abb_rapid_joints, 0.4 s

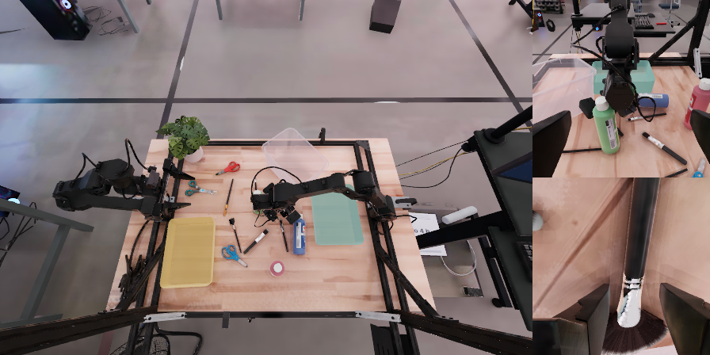R joints 0 129 95 -60 14 -39, 47 -49 16, 25 -5 -97, 75 64 16, 32. L joints 0 21 43 -38 -1 0, -5 253 302, -1 -96 -27, -100 1 -1, 80. Camera -254 12 925, 43 1 -90, 0 -100 -1
T_ROB_R: MoveAbsJ [0.0,128.6,95.1,-59.6,14.1,-39.2], vmax, fine, tool0;
T_ROB_R: g_MoveTo 32.4;
T_ROB_L: MoveAbsJ [0.5,21.3,43.2,-38.5,-0.7,0.4], vmax, fine, tool0;
T_ROB_L: g_MoveTo 79.8;

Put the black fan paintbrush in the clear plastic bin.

T_ROB_R: MoveAbsJ [0.0,129.3,95.5,-59.8,14.1,-39.3], vmax, fine, tool0;
T_ROB_R: g_MoveTo 0.0;
